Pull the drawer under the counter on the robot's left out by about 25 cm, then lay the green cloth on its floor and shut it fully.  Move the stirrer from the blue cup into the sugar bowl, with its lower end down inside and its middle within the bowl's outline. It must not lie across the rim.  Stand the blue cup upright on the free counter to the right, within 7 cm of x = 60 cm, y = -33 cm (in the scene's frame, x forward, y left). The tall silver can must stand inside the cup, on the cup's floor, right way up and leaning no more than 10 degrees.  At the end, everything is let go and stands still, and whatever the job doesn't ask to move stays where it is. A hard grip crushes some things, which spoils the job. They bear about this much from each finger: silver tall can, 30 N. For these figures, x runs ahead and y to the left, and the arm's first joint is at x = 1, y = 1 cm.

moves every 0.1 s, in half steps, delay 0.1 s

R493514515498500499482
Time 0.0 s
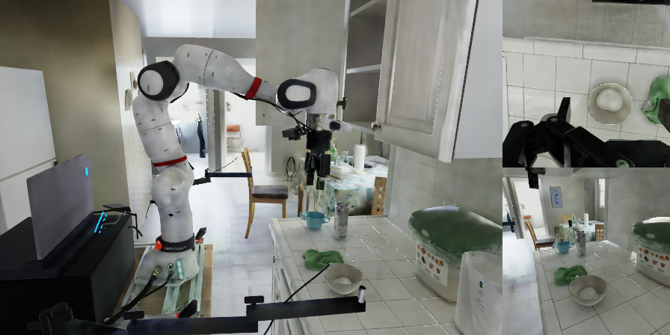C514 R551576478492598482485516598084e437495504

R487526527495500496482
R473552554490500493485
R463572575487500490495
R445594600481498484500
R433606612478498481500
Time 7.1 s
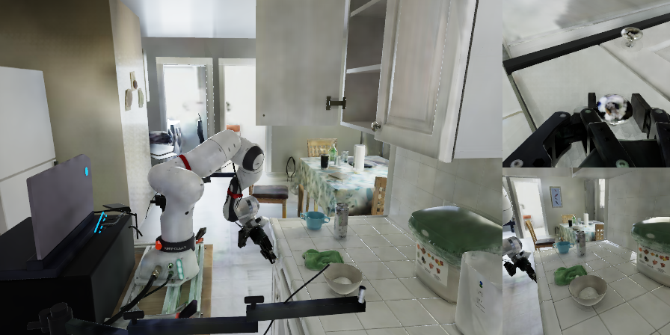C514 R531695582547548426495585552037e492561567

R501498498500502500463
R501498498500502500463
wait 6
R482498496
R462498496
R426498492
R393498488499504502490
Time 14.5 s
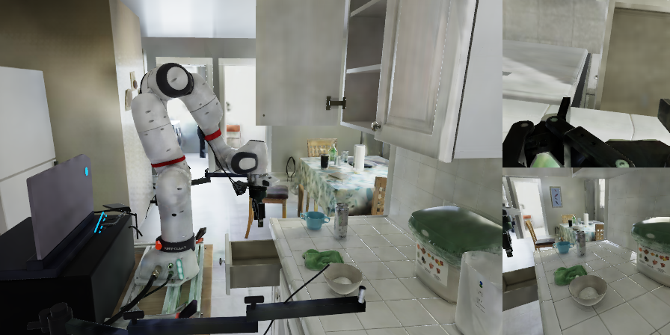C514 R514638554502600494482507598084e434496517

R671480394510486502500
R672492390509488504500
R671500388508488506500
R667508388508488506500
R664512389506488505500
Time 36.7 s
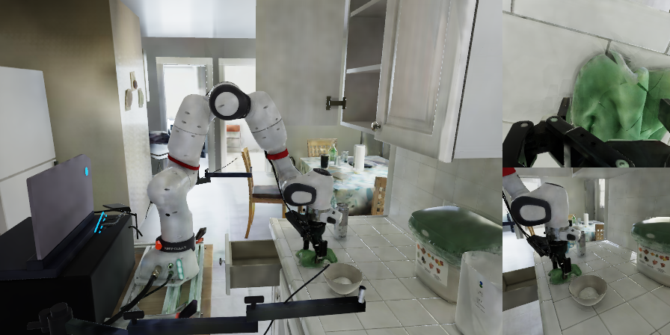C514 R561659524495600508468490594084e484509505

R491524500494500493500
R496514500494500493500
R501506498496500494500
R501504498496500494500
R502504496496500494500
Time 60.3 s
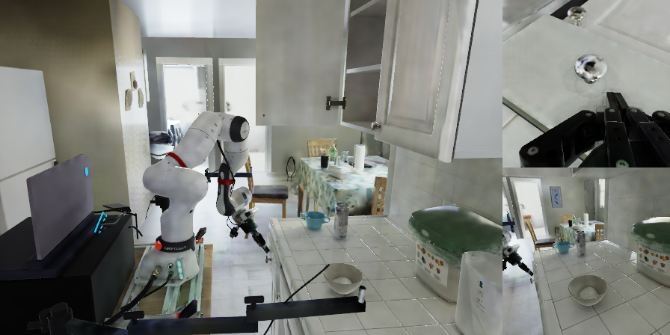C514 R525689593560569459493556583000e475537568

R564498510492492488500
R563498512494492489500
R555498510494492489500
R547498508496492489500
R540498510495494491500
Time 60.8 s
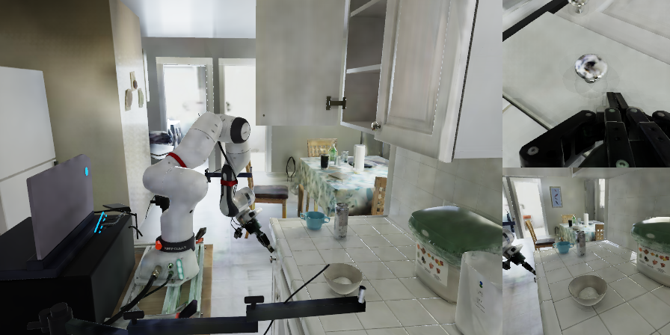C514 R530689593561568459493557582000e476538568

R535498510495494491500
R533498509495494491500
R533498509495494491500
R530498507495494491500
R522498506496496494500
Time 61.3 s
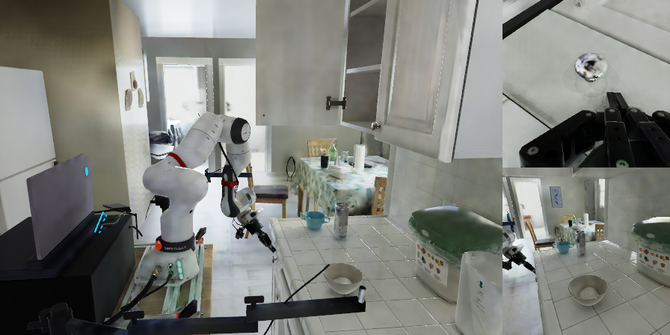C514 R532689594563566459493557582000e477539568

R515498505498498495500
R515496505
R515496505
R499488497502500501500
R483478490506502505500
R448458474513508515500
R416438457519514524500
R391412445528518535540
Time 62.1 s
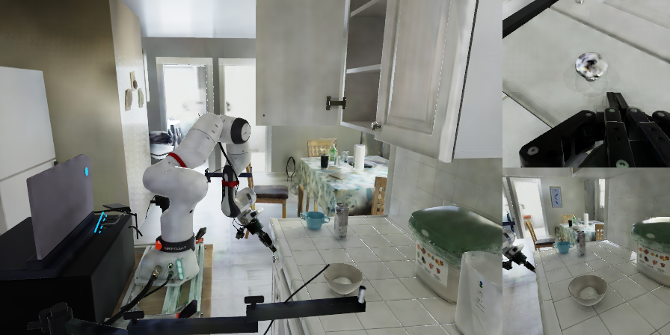C514 R532688594562567459492557582000e477537567

R379392437532518541540
R404362446536510545540
R433342455537504548540
R465318466541498550538
R484316473542494548530
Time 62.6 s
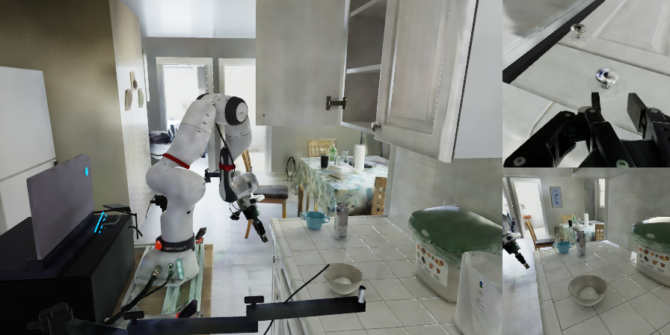C514 R521671589540587470486538592034e473517549

R487352476534494536521
R499370482529492529511
R492410488520492523500
R508408497523492526500
R507428499519492520500
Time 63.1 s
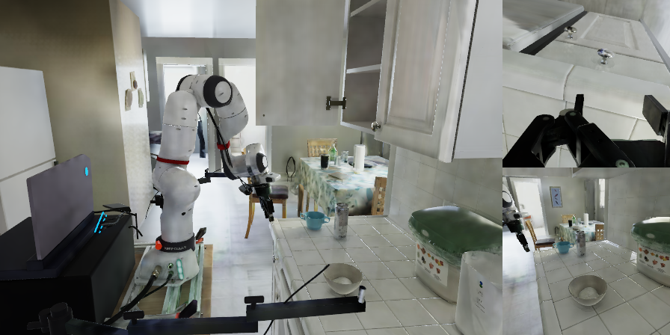C514 R526645588519597488476517596059e463501528

R547420504519490522500
R584414508516488523500
R619422515509486524500
R642434522504484520500
R633462527501486518500
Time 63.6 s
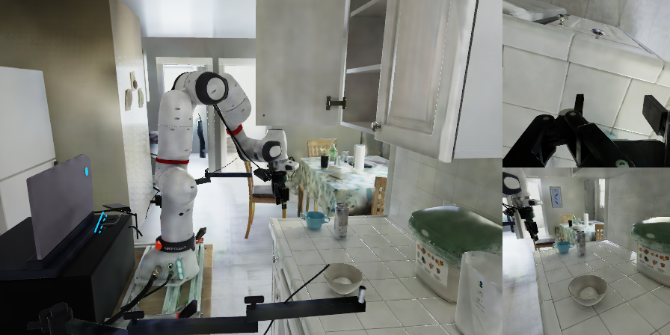C514 R541629588508600498467504594059e461500523

R617488532501488518500
R581506533501492516500
R556510531502496514500
R526510525502498510500
R503506521503500508500
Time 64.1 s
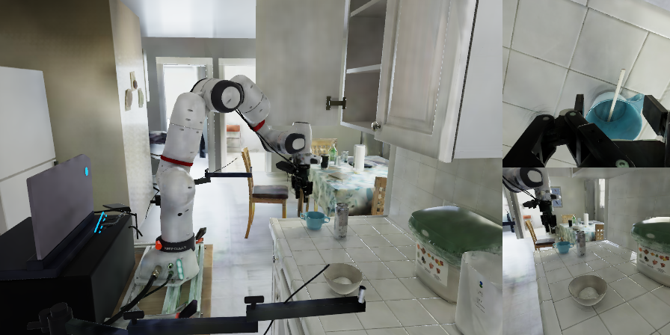C514 R562624590503600498460503591059e474505526

R491504515501502507500
R483502512501502507500
R482502511501502507500
R482502511502502505500
R483502512
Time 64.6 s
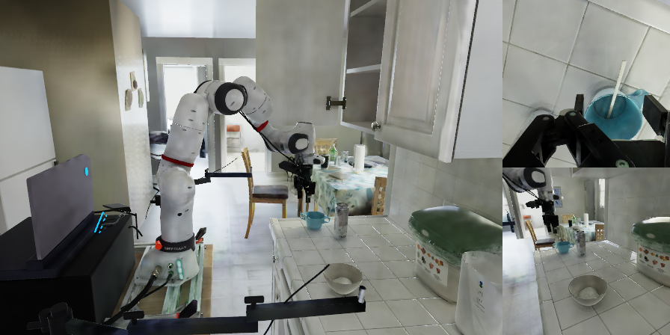C514 R564625591501600498459503591059e476507527

R487502509
R491502505
R496502500
hold
hold
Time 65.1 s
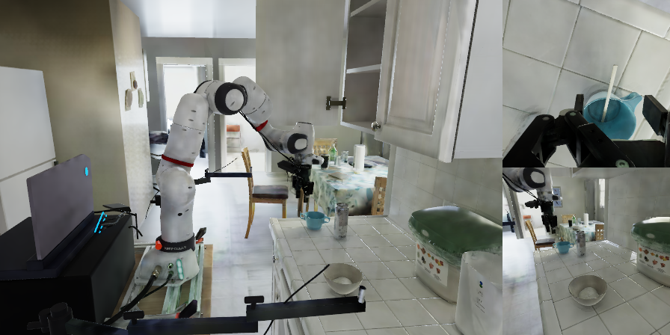C514 R562625593500600499460501591059e476507528

hold
R493516501500502500485
R486534502500502500485
R485552504500504500489
R489562506
R497568507502504496500
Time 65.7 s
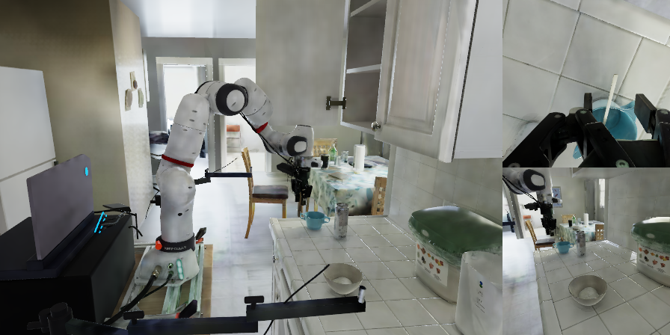C514 R560629592498600498459501591044e477508528

R502568505503504495500
R506560505503504493500
R507552503502504492500
R511532501502502492500
R512518499500502491500
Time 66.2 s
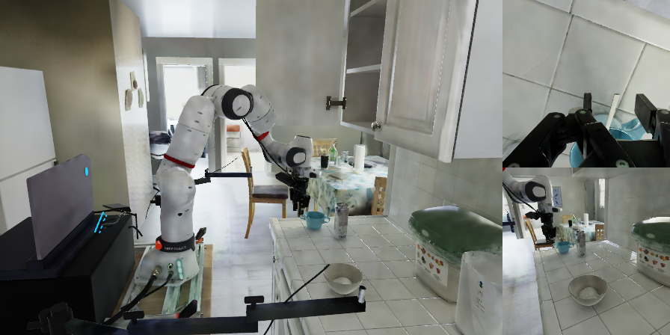C514 R558640593496600499460499592045e481511530

R512506499500502491500
R512502497500502491500
R512500497500502491500
R512500497500502491500
R508502497499502493500
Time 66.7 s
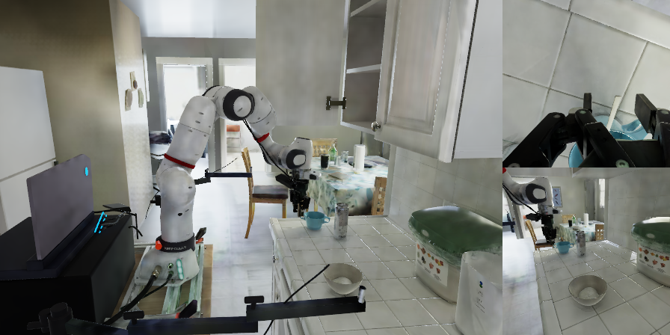C514 R559642594497600499460500592045e482512531

R504502495
hold
hold
hold
R498496499
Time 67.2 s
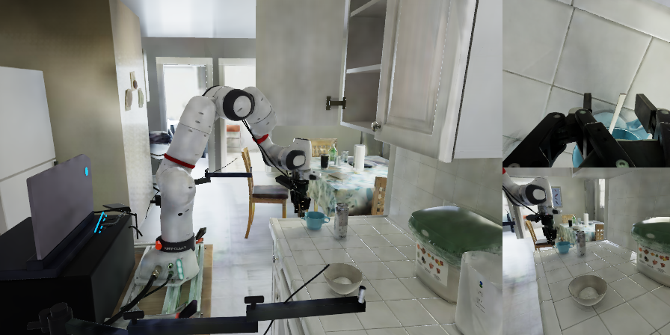C514 R560642593500600499461501592045e482512531

R498496499
R498496499
R498496499
R498496499
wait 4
R498500499500500500460
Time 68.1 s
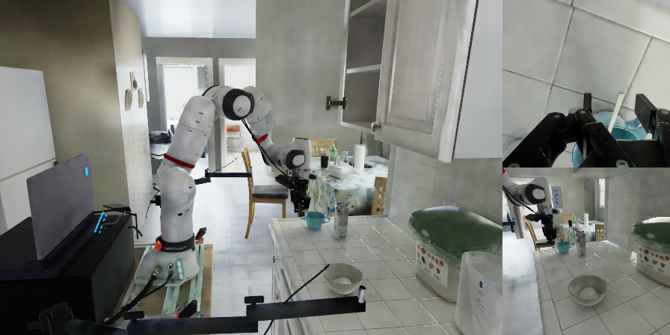C514 R560642593500600499461501592045e482511531

R500500500500500500460
R500500500500500500460
R500500500500500500468
R500500500500500500477
R500500500500500500487
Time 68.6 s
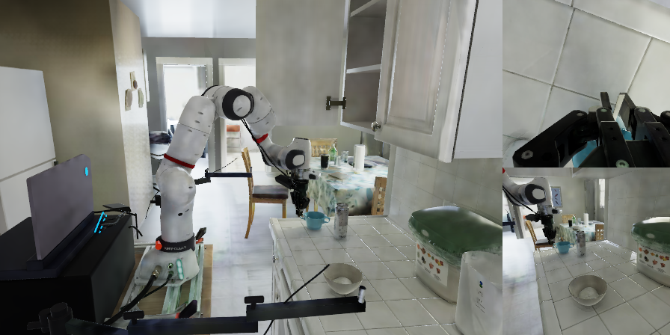C514 R560642593500600499461501592009e481511531

R500500500500500500495
R500500500500500500495
R500500500500500500495
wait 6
R500480500
R502460501
R501422498
R496390494
R492376474
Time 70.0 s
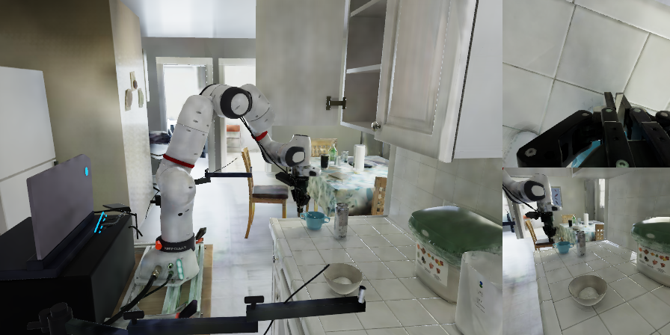C514 R561636593502600499461502592005e479509529

R490376456
R489406415502498505495
R486440379502498505495
R481474341502496505495
R477496322504496506495
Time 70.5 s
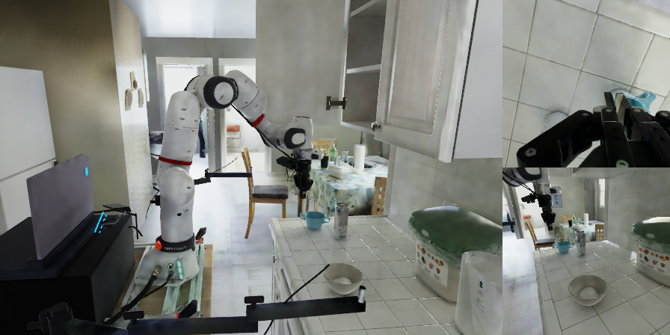C514 R561618581503600498463503593005e468502522

R476502315505496504495
R479502318506496501495
R481502322507494499495
R483500327508494497495
R485500328506494496495
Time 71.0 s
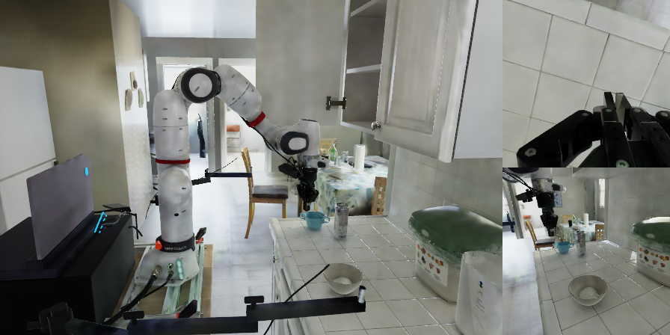C514 R559618544501600497463503593005e457497513

R487500329506494496495
R491500330506494496495
R493500329507494494495
R497500327507494494495
R499500327505494494495
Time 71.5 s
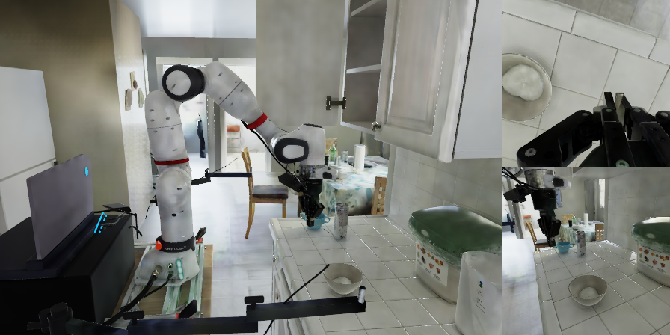C514 R556619509501600498463502593005e450496507

R501502331504494495495
R503504336504494495495
R506520364503494495495
R512538389503494495495
R519548431502494496495
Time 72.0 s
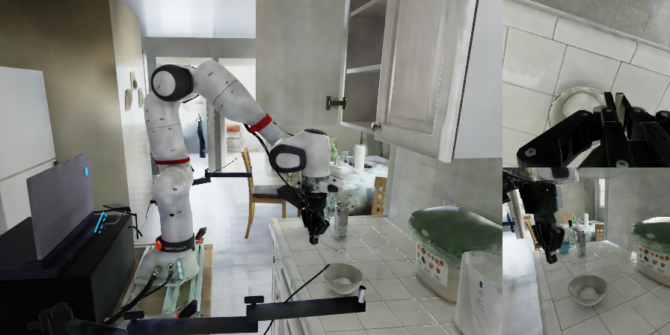C514 R553619478503600500463501593005e449496502

R522556462501494498495
R524542482
R522528490
R521514492
R522506495
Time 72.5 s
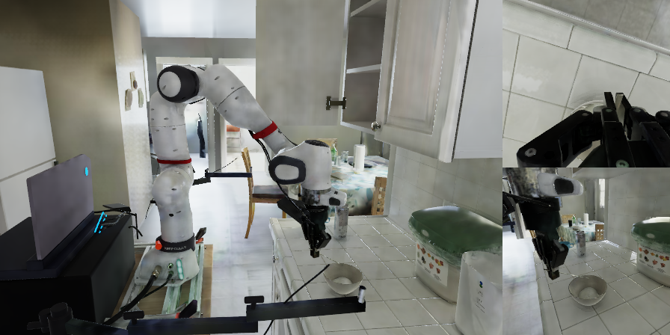C514 R553626472503600500463501593005e455497501

R522504495
R522504495
R519504493
R514504493
R511502494
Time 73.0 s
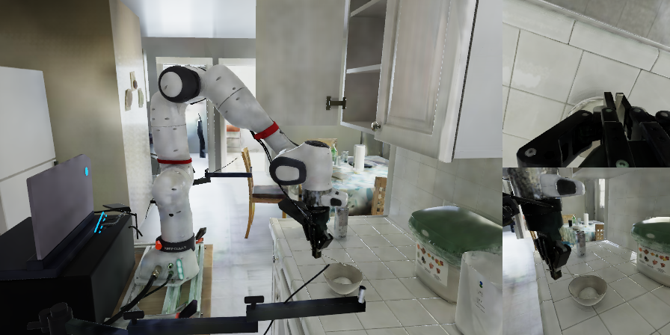C514 R554626472505600501461501592005e456497501

R506502496
hold
hold
hold
R497498503
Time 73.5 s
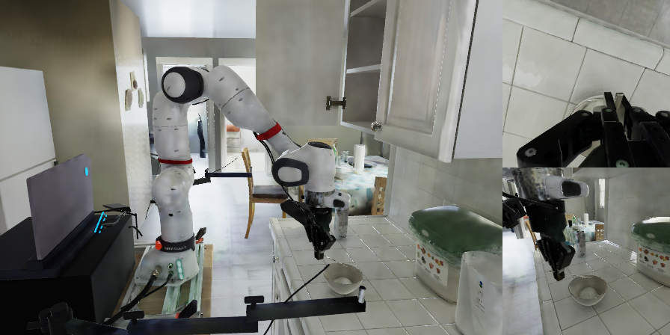C514 R556627471504600500461501592005e458497501

R497498503
R497498503
R497498501
R497498501
R497498501
R497498501
R497498501
R497498501
R497498501
R497498501
R497498501
R496514500
R494532499
R495550497
R497564497
R501574494
R503578493
R505570494
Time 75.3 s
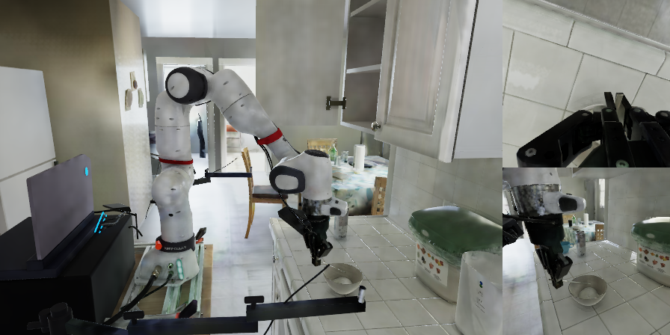C514 R554634472505600501462501592005e461498501

R507562494
R508544497
R508528497
R508516497
R508510497
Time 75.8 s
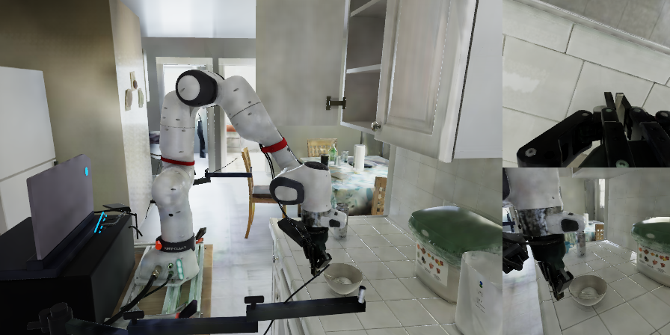C514 R554642471504600501462501592005e467500501

R508510497
R508510497
R508510497
R506508496
R505506498
R505502498
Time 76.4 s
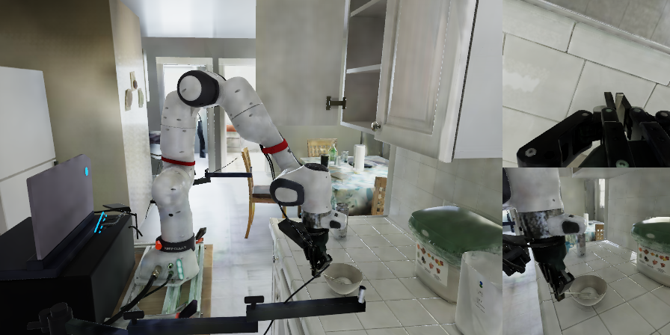C514 R554643471505600501461501592005e468501501

R504500500
hold
hold
hold
hold
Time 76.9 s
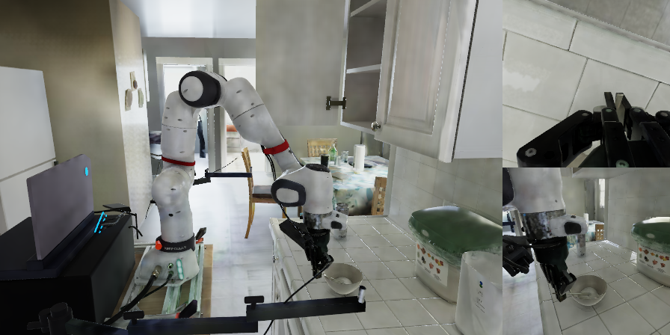C514 R555643471505600500461502592005e469501501

hold
R497498501502500501535
R497498501502500501535
R497498501502500501533
R498498499502500501524
R498498499502500501514
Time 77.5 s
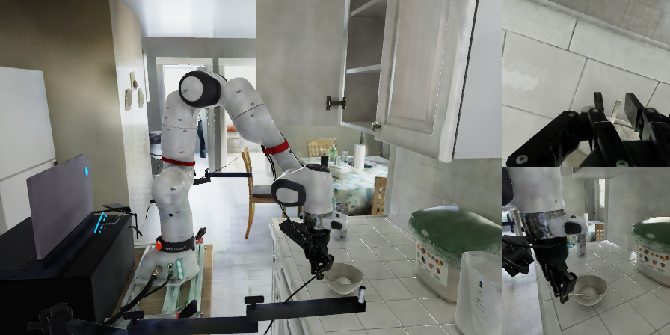C514 R555643471505600501461501592029e469501501

R498498499502500501506
hold
hold
hold
hold
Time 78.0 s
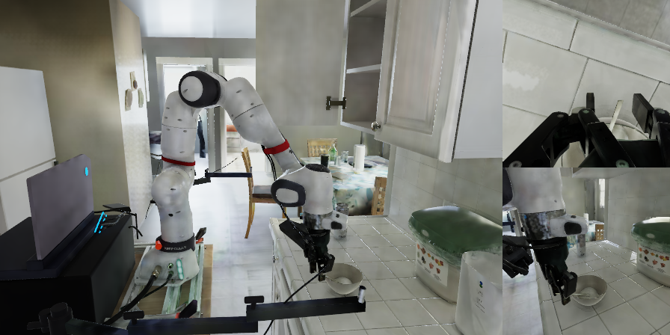C514 R555643471505600501461501592040e469501501

hold
hold
hold
R497480501
R497460501
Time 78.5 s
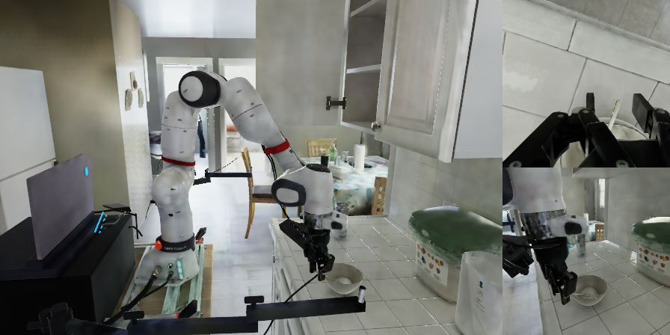C514 R555643471504600502461500592040e469501501

R500428513
R500402524500502500500
R505402555500508500500
R509414586502512501500
R517448629503516503500
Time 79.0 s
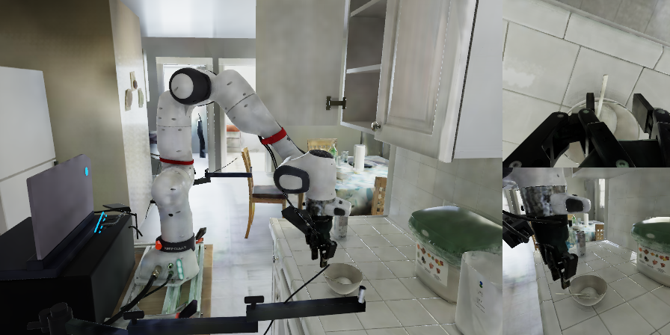C514 R557631475504600504461498592040e462499502

R522478656505518504500
R528500672506520507500
R533512676507520508500
R537516676508522506500
R543518674508524506500
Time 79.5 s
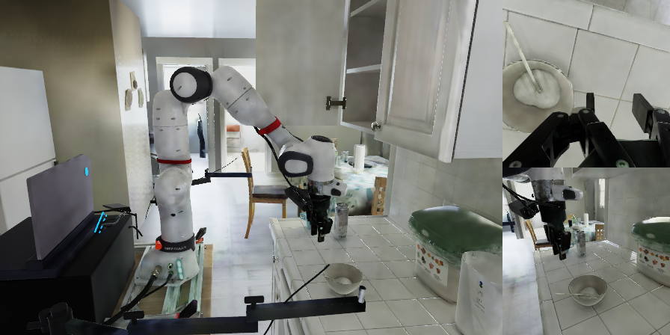C514 R561626505502600509469492595040e459498506

R545522673509524509500
R547522674509524509500
R550524673509524509500
R550524673507524508500
R551524676507524508500
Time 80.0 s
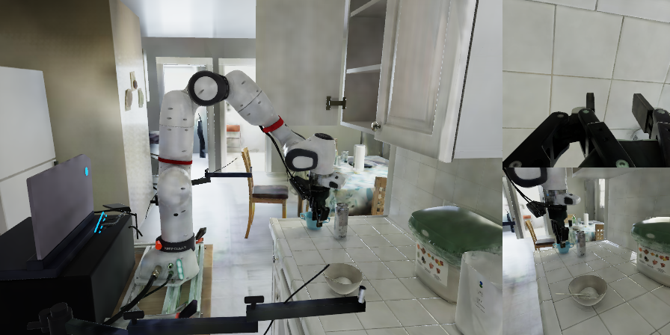C514 R568627539500599516480484597040e467501513

R550524678507524508500
R550528673507524508500
R550532669507522508500
R544538646504518506500
R543542626502514505500
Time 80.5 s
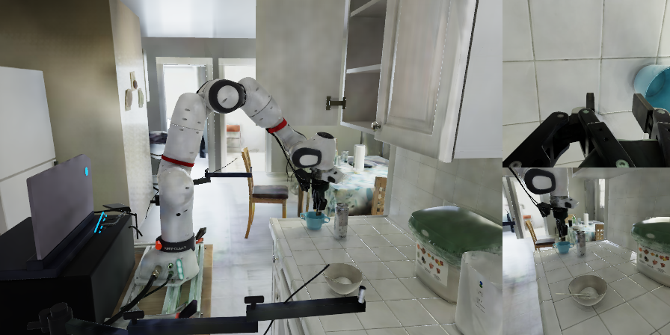C514 R575629572499597523491477597040e478506521

R535540591501512503500
R528536564499508502500
R521526536497508501500
R516518518497508501500
R509514509496506500500
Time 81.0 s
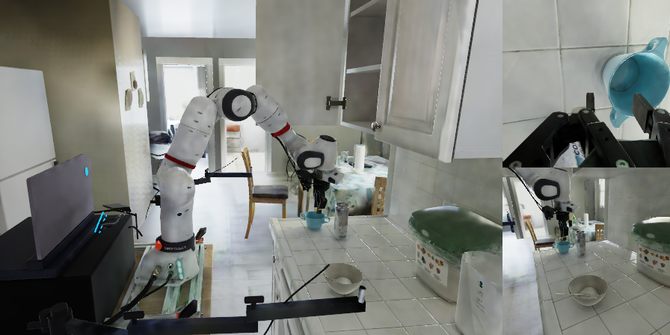C514 R579634587498597525494475597040e485513527

R505512504496506500500
R501512503496506500500
R501512503496506500500
R502512501
R503508499
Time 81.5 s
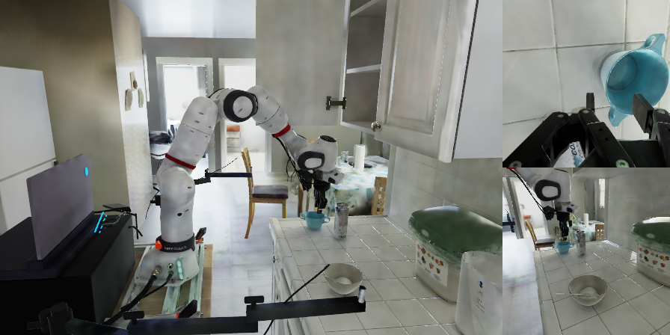C514 R580634588498597525497475597040e486513528

R504506495
R504502495
R504500495
R503500497
hold
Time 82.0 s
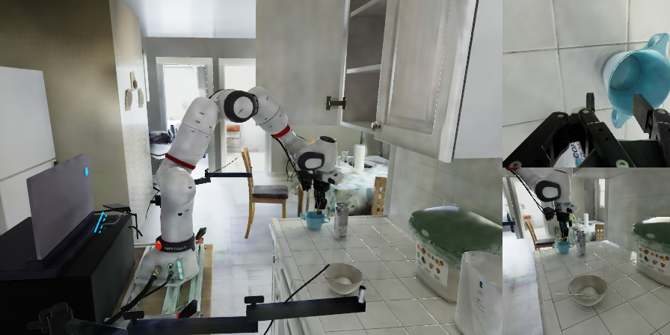C514 R580635588498597523497477597040e486514529

hold
hold
hold
hold
hold
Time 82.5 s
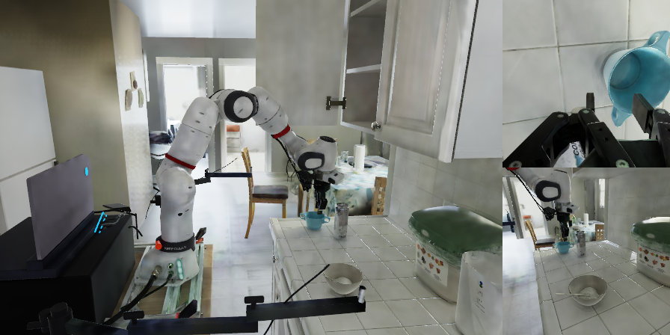C514 R581635588499597523497477597040e486514529

R497520505
R499540513
R499560517
R497570521
R499572522
R501568522
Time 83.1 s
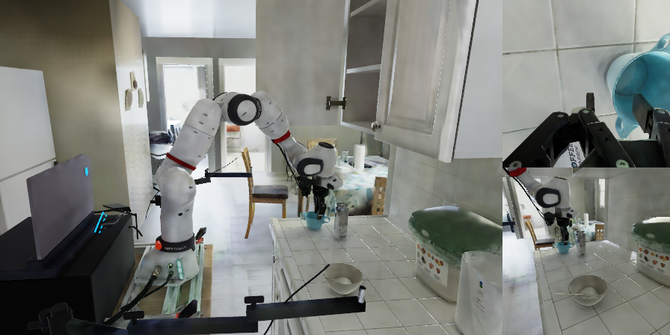C514 R580643589499597522497478597040e489517531

R503556521
R505548522
R507528519
R507512514
R508500512
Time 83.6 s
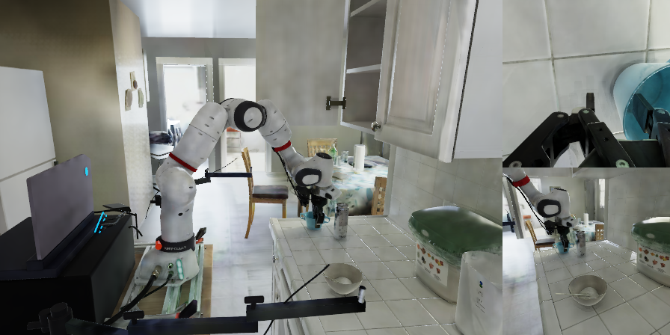C514 R580654591499598522497478598040e493522533

R507496510
R505496509
R503496508
R501498507
R500500504
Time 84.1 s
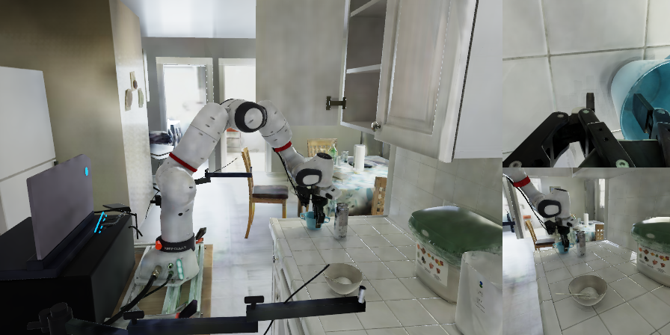C514 R580654592500597522497478597040e494523534

hold
hold
hold
hold
hold
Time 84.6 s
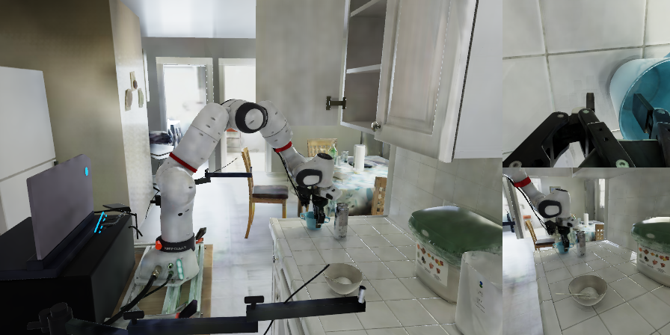C514 R581654592500597523497477597040e494523533

R497498503
R497498501
hold
hold
hold
R496498498500498500460
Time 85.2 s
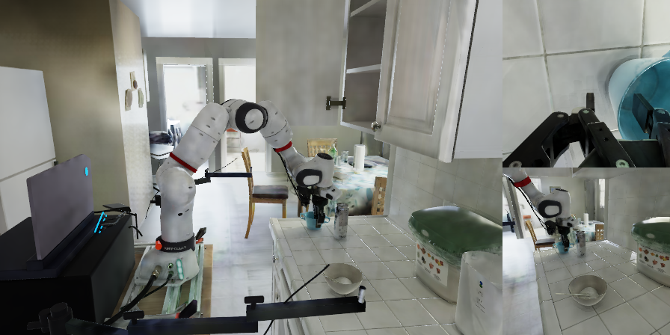C514 R581654593499597524498476597040e494523533

R498498499500498500460
R498498499500498500463
R498498499500498500473
R498498499500498500482
R498498499500498500492
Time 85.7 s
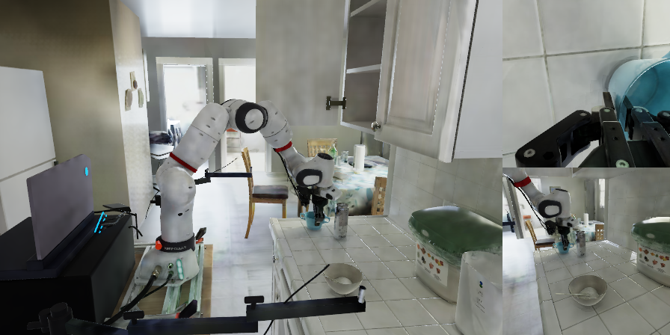C514 R581654593499597524497476597006e494523533

R497500497
R497502497
R497502497
R497502497
R497502497
R497502497
R497502497
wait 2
R497480497
R497460497
R499420497
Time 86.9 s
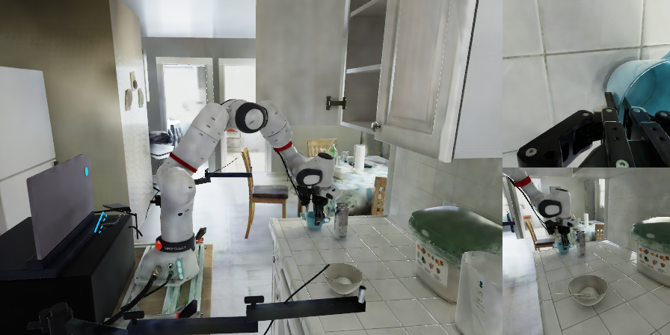C514 R580653593499597524497476597004e494522533

R501382498
R499348493
R499328484
R491348454
R484374426496502498496
